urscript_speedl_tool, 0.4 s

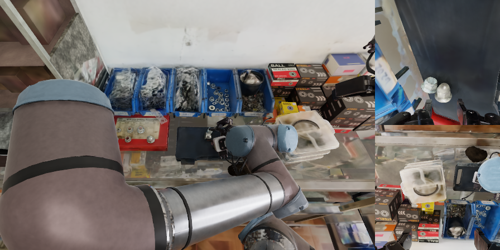R 371 332 291, 2 87 49, -100 2 -1, 87. L 88 670 376, -56 71 43, -21 39 -90, 39. Camera 765, -1 84 54, 100 1 0

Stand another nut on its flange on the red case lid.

speedl(in_tool([0.000, 0.000, 0.000, 0.00, 0.00, 0.00]), a=5) # right
rq_move(0) # right
speedl(in_tool([-0.004, 0.002, 0.018, 0.03, 0.13, 0.02]), a=5) # left
rq_move(140) # left
